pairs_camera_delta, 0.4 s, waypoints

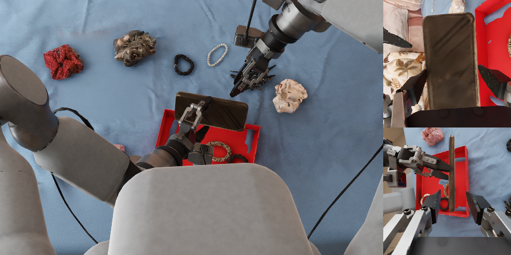R 96 -88 1254, -48 59 65, 20 -65 73, 43. L 38 -35 1311, 48 -56 67, -6 74 67, 79. Camera 1327, 0 -36 -93

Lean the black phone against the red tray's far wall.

R: position x=-28 y=+34 z=+37 rotation rx=-1.4 ry=-0.1 rz=-0.7 grip=+1 | L: position x=+0 y=+0 z=+0 rotation rx=+0.0 ry=+0.0 rz=-0.1 grip=-41
